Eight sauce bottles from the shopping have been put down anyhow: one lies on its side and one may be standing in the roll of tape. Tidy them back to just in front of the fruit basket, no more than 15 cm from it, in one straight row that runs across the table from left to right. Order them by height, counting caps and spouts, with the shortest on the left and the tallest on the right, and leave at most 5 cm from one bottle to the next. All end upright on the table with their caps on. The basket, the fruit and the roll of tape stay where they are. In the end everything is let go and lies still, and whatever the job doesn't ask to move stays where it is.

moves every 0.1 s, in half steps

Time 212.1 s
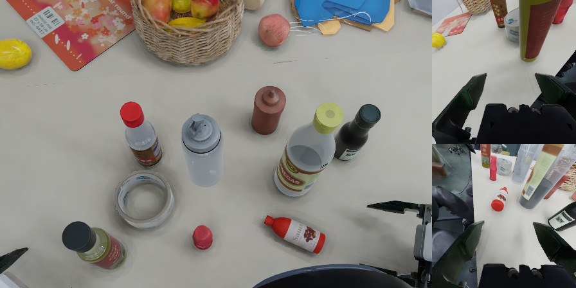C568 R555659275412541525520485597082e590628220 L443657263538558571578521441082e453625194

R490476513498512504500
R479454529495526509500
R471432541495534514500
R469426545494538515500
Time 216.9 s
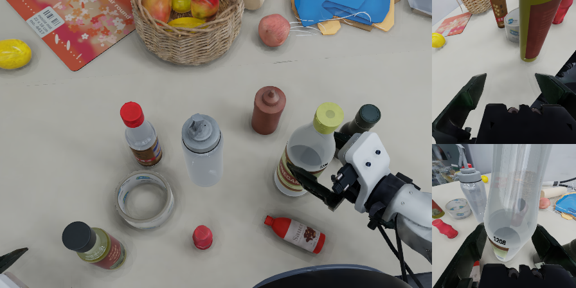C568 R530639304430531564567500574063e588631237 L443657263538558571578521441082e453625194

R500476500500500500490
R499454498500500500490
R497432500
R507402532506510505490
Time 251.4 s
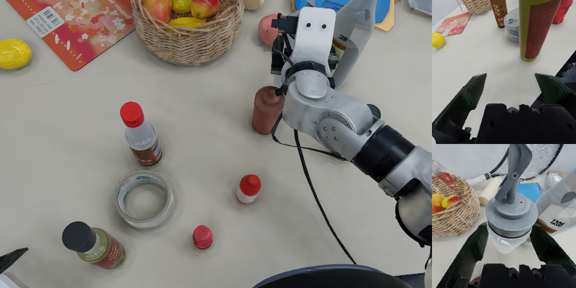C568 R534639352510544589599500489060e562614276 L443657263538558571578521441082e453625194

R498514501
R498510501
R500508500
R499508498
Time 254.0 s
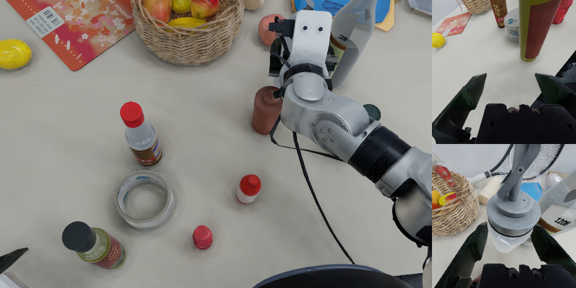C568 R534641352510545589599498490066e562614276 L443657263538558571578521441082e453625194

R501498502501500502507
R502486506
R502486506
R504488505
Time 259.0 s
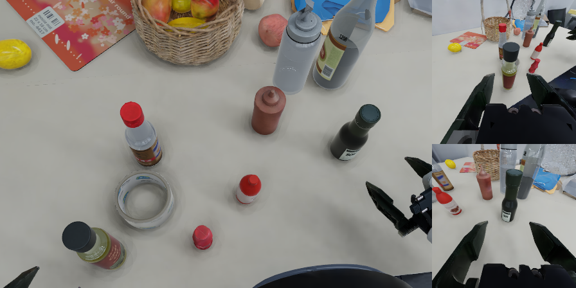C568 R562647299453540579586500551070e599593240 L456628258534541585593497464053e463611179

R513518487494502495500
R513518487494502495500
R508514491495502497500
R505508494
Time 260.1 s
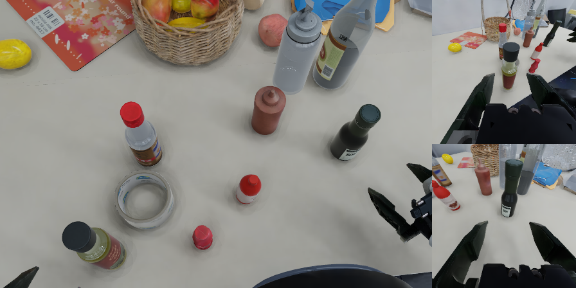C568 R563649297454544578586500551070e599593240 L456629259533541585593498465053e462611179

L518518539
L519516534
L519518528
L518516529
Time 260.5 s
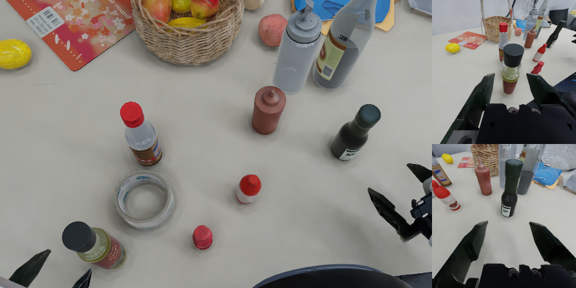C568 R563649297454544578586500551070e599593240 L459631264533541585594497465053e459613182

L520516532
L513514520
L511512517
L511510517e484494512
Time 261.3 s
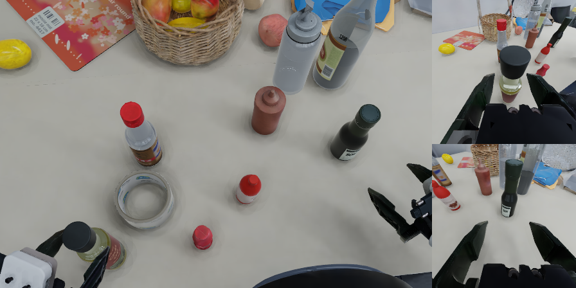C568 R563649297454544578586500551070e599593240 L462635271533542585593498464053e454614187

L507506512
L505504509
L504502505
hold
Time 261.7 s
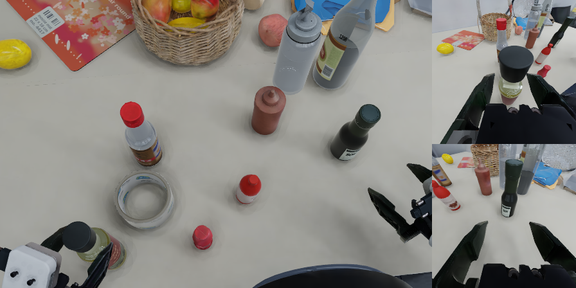C568 R563649297454544578586500551070e599593240 L462636272533542584593497464053e453615188

hold
hold
L501498502501502502490
L501498502501502502490
L500498500501502502481
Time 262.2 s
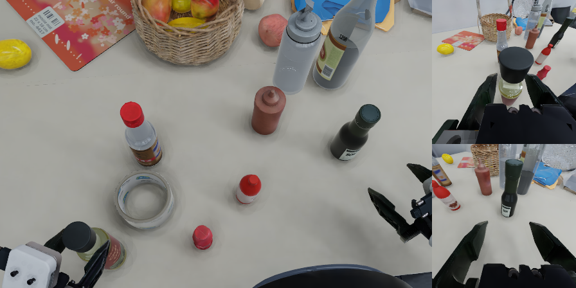C568 R563649297454544578586500551070e599593240 L463635272534541585593497464041e453615188

L500500500501500502481
L500500500500500500481
L500500500500500500481
L500488500500500500490
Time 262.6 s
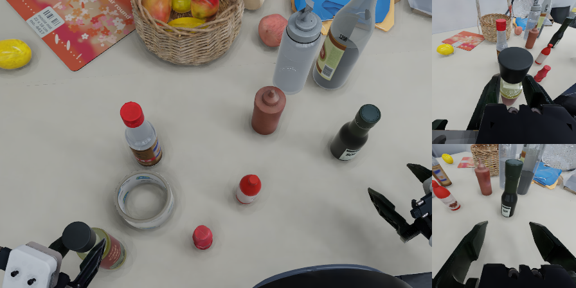C568 R563649297454544578586500551070e599593240 L463635272534542584593497464031e453614188

L500476500500500500490
L500454500500500500490
L504432502
L505444503506502501490e490466500
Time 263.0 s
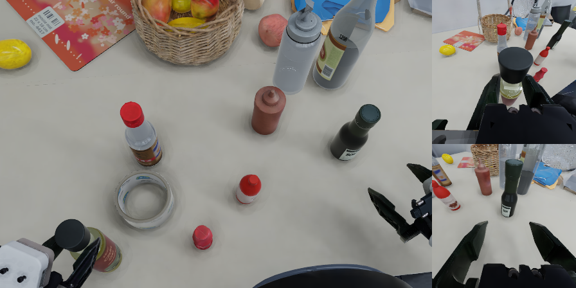C568 R563649297454544578586500551070e599593240 L462630272533544583593497464031e451611188

L502466503e494480499
L501482504507500499490
L501482507507500499490
L501486504507500499490
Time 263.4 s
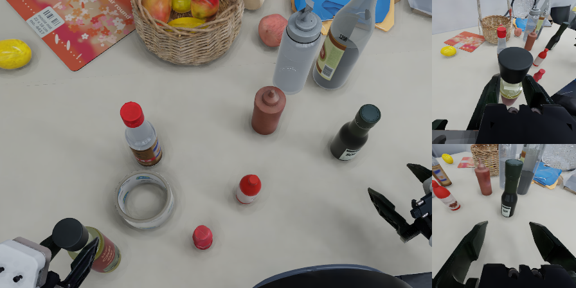C568 R563649297454544578586500551070e599593240 L462628272533544583593497464031e451609188

L501488504
L500490503
L500496503
hold
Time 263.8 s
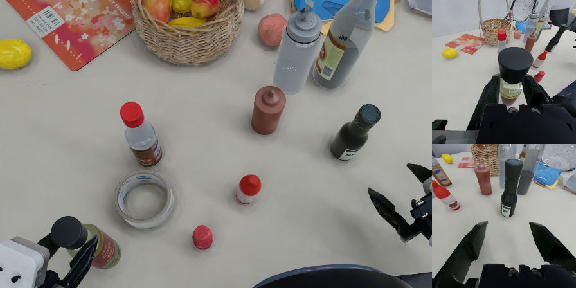C568 R563649297454544578586500551070e599593240 L462627272533542584593497464031e451609188

hold
hold
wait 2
L483500521500516500490
L466500541502532499490
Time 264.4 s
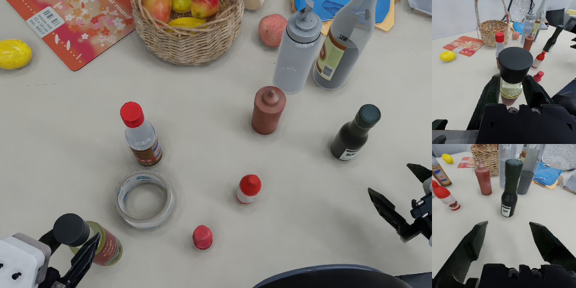C568 R563649297454544578586500551070e599593240 L463626274540541582590498457031e449609191

L454494558503542500490
L447494556500538500490
L464486551497536500490
L471480548499534498490
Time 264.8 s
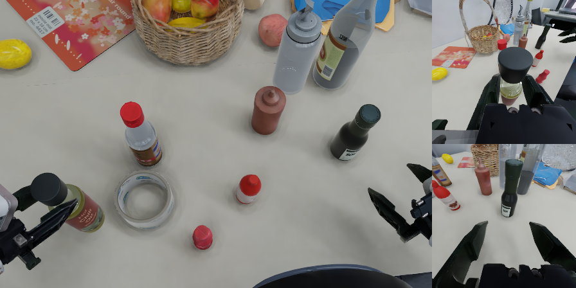C568 R563649297454544578586500551070e599593240 L457624285558541570577500436031e440605207

L486478541498526497490
L497476535499522496490
L514480527496514495490
L525480526496512495490
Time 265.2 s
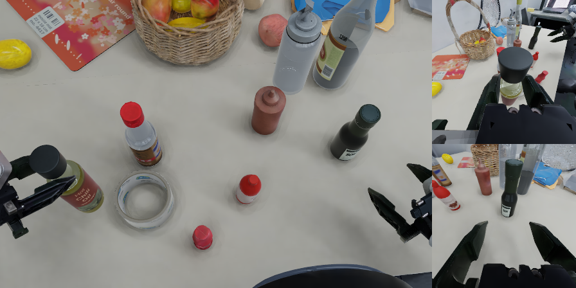C568 R563649297454544578586500551070e599593240 L458621290568542560566499425031e439597218

L550480525496506495490
L564480526496502495490
L552486518498500494490
L560486519499500496490
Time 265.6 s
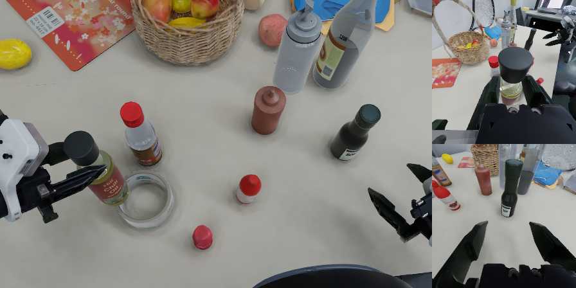C568 R563649297454544578586500551070e599593240 L467620293570543556564496423031e441589223

L564486526501492494490
L580484531500492497490
L582482540505490496490
L576482552506486498490
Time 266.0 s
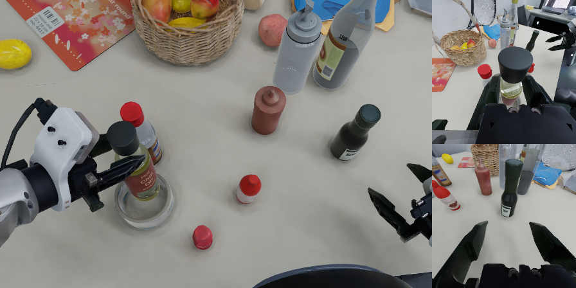C568 R563649297454544578586500551070e599593240 L479622298567546558568494427031e444583229

L561480549508488497490
L553478558510486497490e510508538
L547482567510484497490
L550478570513482500490
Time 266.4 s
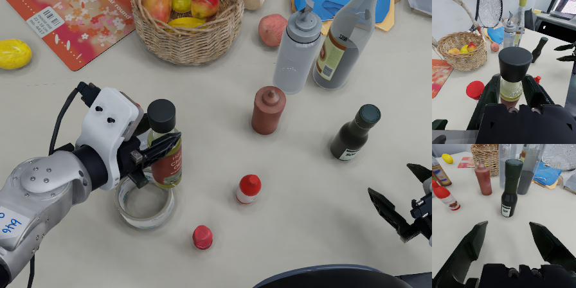C568 R563649297454544578586500551070e599593240 L489624306563543564574492433031e446585236

L530472548512488503490
L511466527511494507490e494532505
L499466516511498507490e497510500
L498464514511498501490
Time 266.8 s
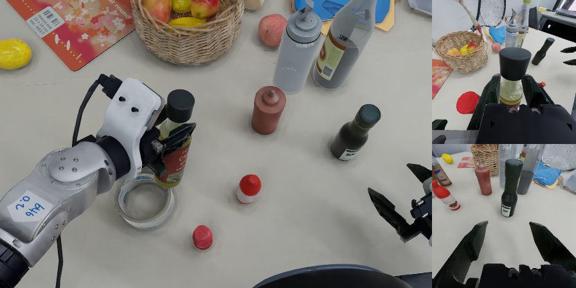C568 R563649297454544578586500551070e599593240 L492625309560545566576494435031e445592239

L499468511511498501490
L497474510507498499490
L496482508
L497488505
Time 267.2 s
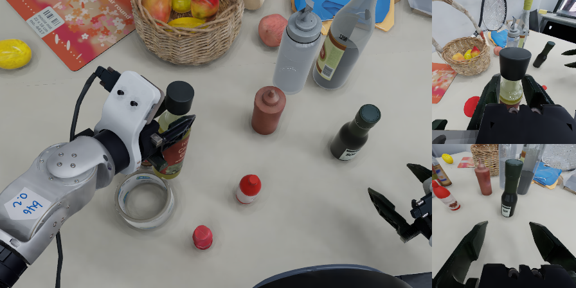C568 R563649297454544578586500551070e599593240 L492621311559543568576496436031e445591238

L497494502
hold
hold
hold
L491496472
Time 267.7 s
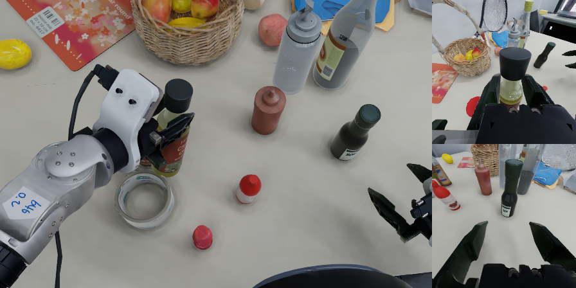C568 R563649297454544578586500551070e599593240 L491621311559543568577497436031e445591237

L480492445
L487494447
L500496444
L501496446500506500490
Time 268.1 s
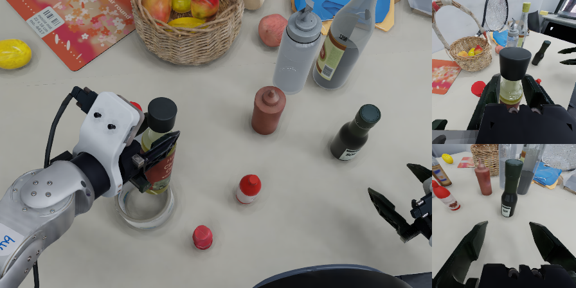C568 R563649297454544578586500551070e599593240 L487619302558542570578497437031e442590229

L493494442
L500500464
L504502469
L502502470
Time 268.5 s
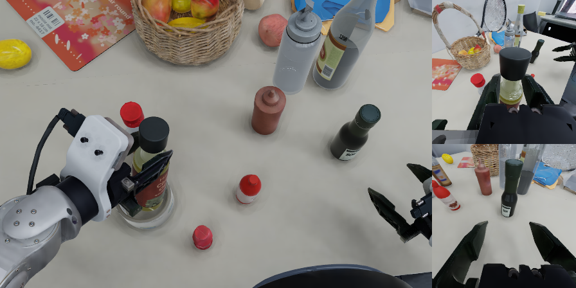C568 R563649297454544578586500551070e599593240 L485617296558541570578498437031e441589222

L497502470
L500504474
L503506478
L501506479
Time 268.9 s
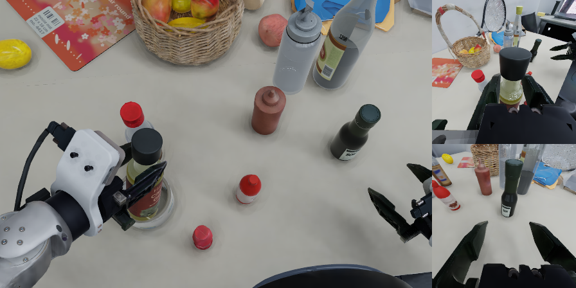C568 R563649297454544578586500551070e599593240 L484616292558541570577498437031e441589218

L501506479
L500506477
L501506482
L503508488
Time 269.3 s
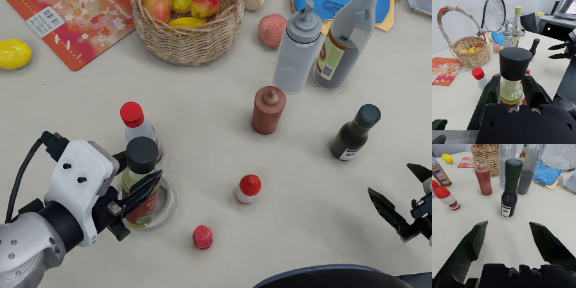C568 R563649297454544578586500551070e599593240 L483616290558541570577498437031e441589215

L505510494
L505510496
L505510496
L505510496
L503508495
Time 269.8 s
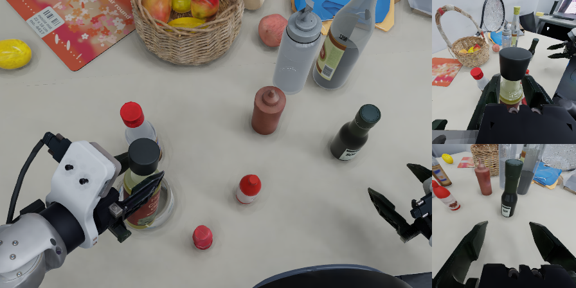C568 R563649297454544578586500551070e599593240 L484616289559541570577498436031e441589215

L502508496
L502506499
hold
hold
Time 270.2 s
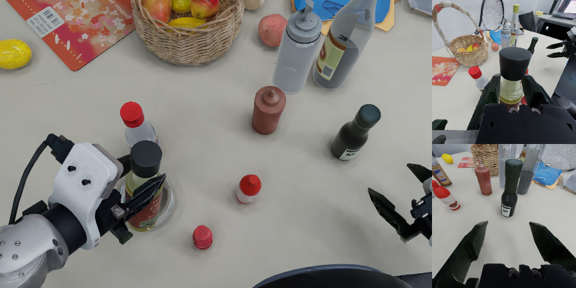C568 R563649297454544578586500551070e599593240 L484617289559542569577497436031e441589215

hold
Le494526499
Le488554501
L495514497494498499490e486576508
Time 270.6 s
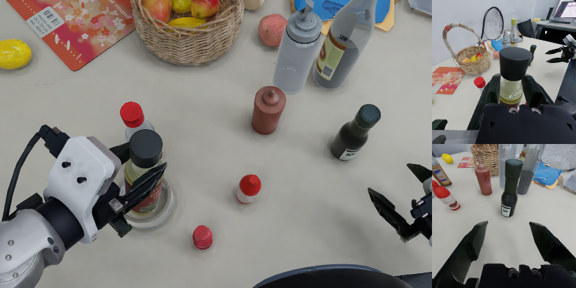C568 R563649297454544578586500551070e599593240 L485609290560534572576503435031e440594215

L491554489477496500490e490582516
L497564487473500501490e494580525
L501548492480500503490e498564527
L502538493484500502490
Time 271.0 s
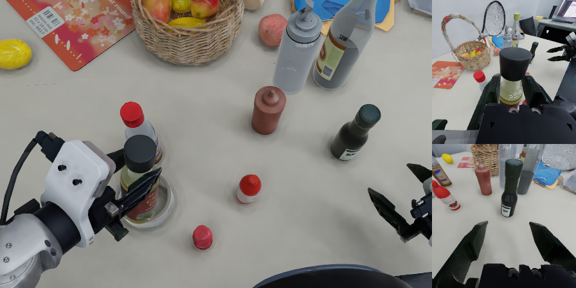C568 R563649297454544578586500551070e599593240 L483614290559539571577499437031e439605217

L506528495488502501490
L509508498
L508496501
L506492501
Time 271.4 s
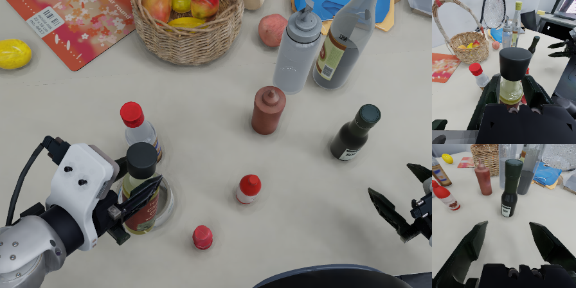C568 R563649297454544578586500551070e599593240 L483618289559543569578495437031e439607217

L504488502
L502490503
L502492503
L501494502
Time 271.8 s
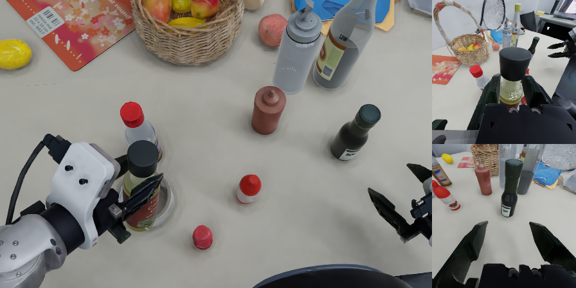C568 R563649297454544578586500551070e599593240 L483617289559542569577496437031e439608218

L501496502
hold
hold
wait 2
L510500520511498489490
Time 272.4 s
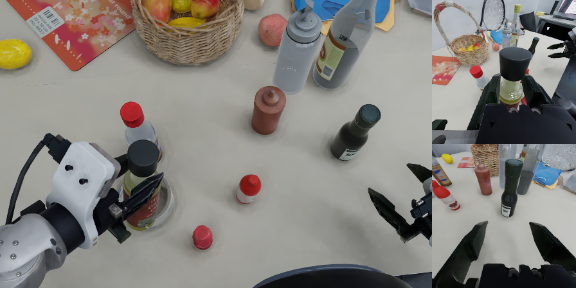C568 R563649297454544578586500551070e599593240 L484617290559541569577496436031e439609219

L521500540524494479490
L532504561526490478490
L540512568522490483490
L537518560514490489490
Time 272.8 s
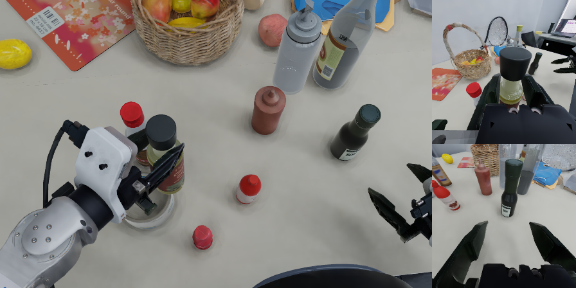C568 R563649297454544578586500551070e599593240 L490616299560522577579497439031e440616225

L534528560505488494490
L533528565500486500490
L541524569498490501490
L526528546495492504490
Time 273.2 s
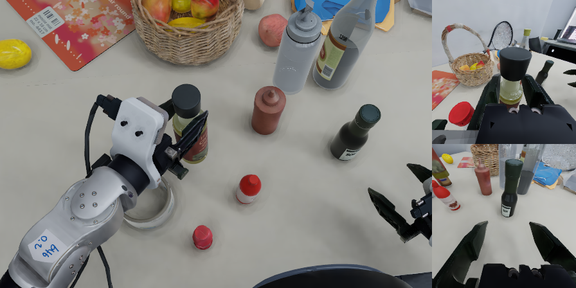C568 R563649297454544578586500551070e599593240 L496619311555518581583495445031e445622237

L523530548495490504490
L524524557498490504490
L535518571500490503490
L521516550499492506490
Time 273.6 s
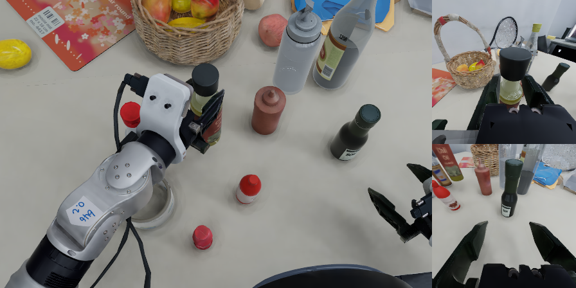C568 R563649297454544578586500551070e599593240 L501623321550520584586495450031e452625246

L519520551499492506490
L523516558501492504490
L534514573504490502490
L521506552504492502490
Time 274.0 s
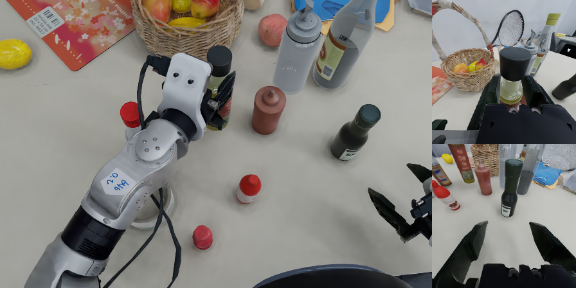C568 R563649297454544578586500551070e599593240 L505628331545523586589495455031e459626254

L524504550505492503490
L531500557505492503490
L544496567507492502490
L527494545507496502490
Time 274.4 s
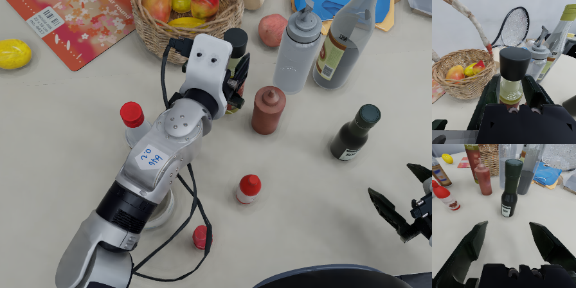C568 R563649297454544578586500551070e599593240 L510631340541523588591495459031e468626260

L521496537505494503490
L526492530507496502490
L537484532507496499490
L532482528508498501490
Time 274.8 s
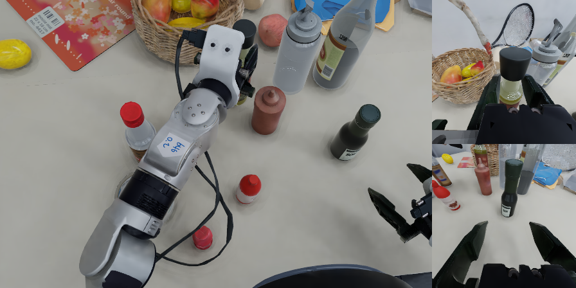C568 R563649297454544578586500551070e599593240 L513633346536524590593495464031e474624263

L520482520507500502490
L518486514507500502490
L522486508507502502490
L526486510508502501490
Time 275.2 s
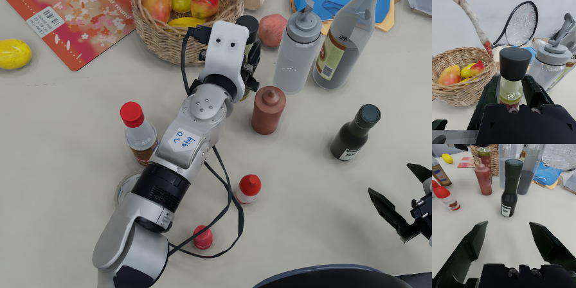C568 R563649297454544578586500551070e599593240 L514634348534524591594496466031e478623264

L525488509507504502490
L523492507507504502490
L523496507505504503490
L521496504505504503490
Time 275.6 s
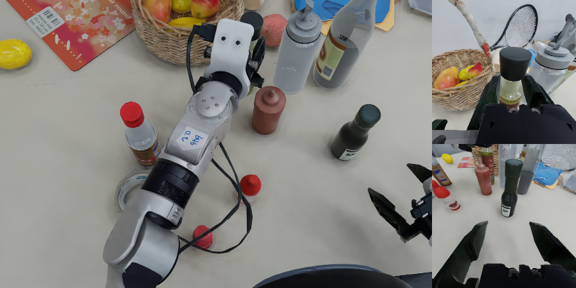C568 R563649297454544578586500551070e599593240 L516634350533521592594495467031e481623265

L517496499504504505490
L513494497501504504490
L515494496501504504490
L515494496501504504490
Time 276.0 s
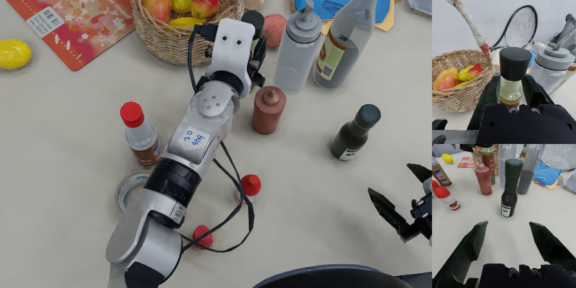C568 R563649297454544578586500551070e599593240 L516634350533521592594496467031e481622265

L515494496501506504490
L515494496501506504490
L510494497
L507496499
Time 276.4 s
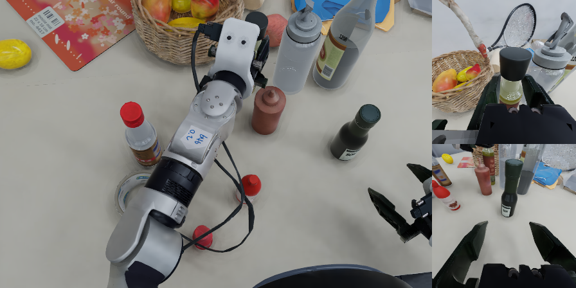C568 R563649297454544578586500551070e599593240 L517634350534522591594498465031e482622265

L503496500
L501496502
L501496502
L498496501
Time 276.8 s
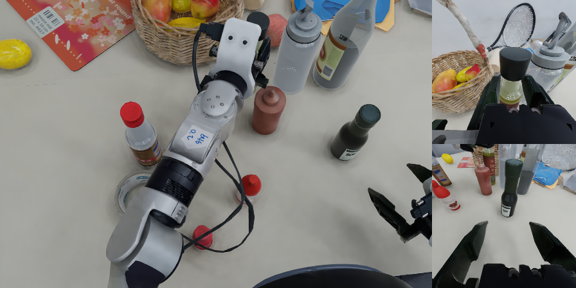C568 R563649297454544578586500551070e599593240 L518634350535522591594498465031e482622266

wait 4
L498502501
L500508500
L500508500
L500508500
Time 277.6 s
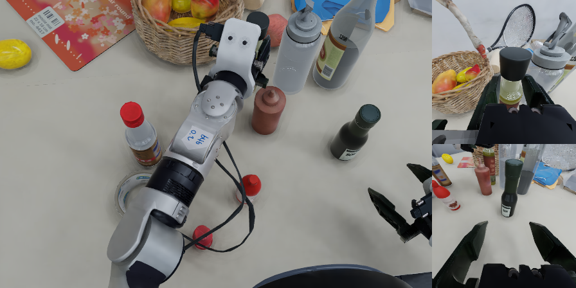C568 R563649297454544578586500551070e599593240 L518634350535521591594498465031e482622266

L500508500
L500508500
L499508498
L500508497
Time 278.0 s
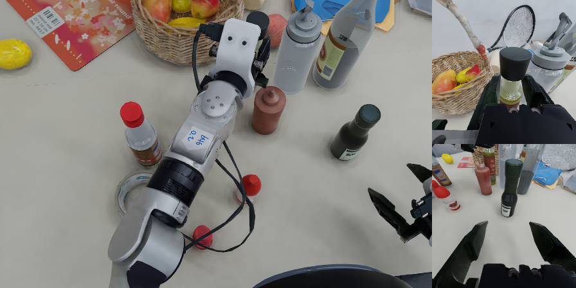C568 R563649297454544578586500551070e599593240 L518634350535520591594498465031e482622266

L500506497
L500506497
L502506499
L500506500
